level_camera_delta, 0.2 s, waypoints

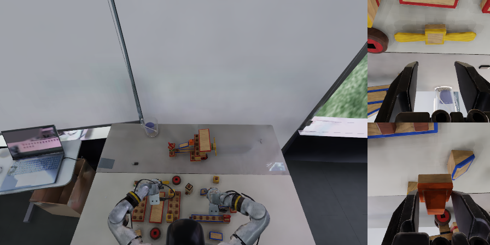R 135 1006 387, 2 86 51, -100 -1 6, 30. L -164 1002 430, -3 86 51, -100 -1 -5, 37. Camera 1086, -1 76 65, 100 2 0

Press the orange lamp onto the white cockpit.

R457479468500461500470 L500500500500500500499
